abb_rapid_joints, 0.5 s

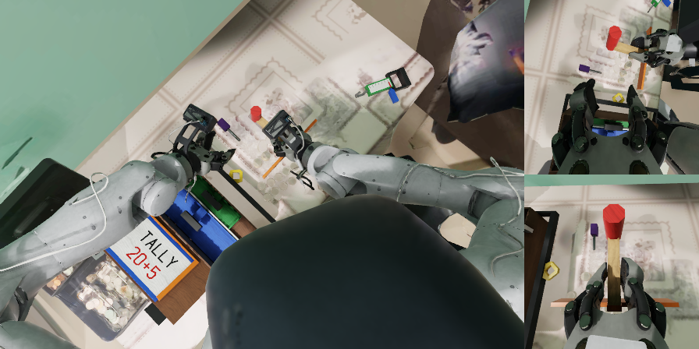R joints -53 -41 18 -107 -38 29 16, 432 -95 109, 72 40 -57, 49 -87 0, 21. L joints -3 -45 28 -105 -4 4 -13, 417 47 185, 31 -63 -71, -75 -62 22, 52. Camera 190 20 1054, 15 -5 -99, -32 -95 0
T_ROB_R: MoveAbsJ [-53.3,-40.8,17.8,-107.2,-38.0,29.4,15.9], vmax, fine, tool0;
T_ROB_R: g_MoveTo 21.4;
T_ROB_L: MoveAbsJ [-3.3,-45.0,28.0,-105.2,-4.4,4.5,-13.1], vmax, fine, tool0;
T_ROB_L: g_MoveTo 51.5;

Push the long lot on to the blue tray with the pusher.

T_ROB_R: g_MoveTo 0.0;
T_ROB_L: MoveAbsJ [-3.7,-51.9,27.5,-100.3,-2.1,5.1,-14.3], vmax, fine, tool0;
T_ROB_L: g_MoveTo 51.8;
